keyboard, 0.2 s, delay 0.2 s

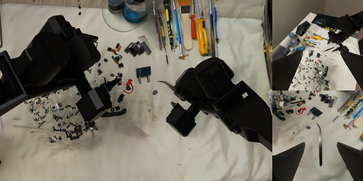R 115 1022 190, -42 85 31, 63 2 78, 71. L -60 778 205, 67 64 37, 49 0 -87, 86. Camera 1062, 0 98 19, 100 0 0

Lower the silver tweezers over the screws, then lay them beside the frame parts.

R> a1 f2 w1 x49 L> a5 r9 s3 i1 l2
